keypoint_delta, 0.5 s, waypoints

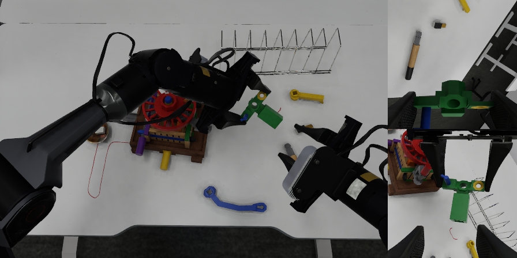R 166 579 236, -44 54 72, 47 -55 70, 49. L 103 613 332, 73 67 9, 54 -66 52, 68. Camera 853, -1 91 42, 100 1 0

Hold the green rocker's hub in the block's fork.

R499502500499507494502503502 L491498485483524465533463494
